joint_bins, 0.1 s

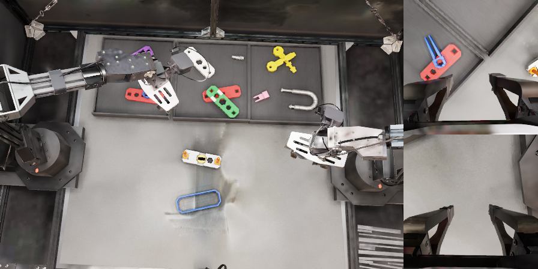R joints -2 -25 51 -2 64 107, 11 -269 102, -1 0 -100, -32 -95 0, 49. L joints 25 3 18 2 70 -15, 157 145 126, 0 -1 -100, -76 -66 0, 50. Camera -164 10 1061, 23 1 -97, 5 -100 0

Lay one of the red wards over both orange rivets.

128 128 128 128 128 128 243 135 127 130 128 126 126 246
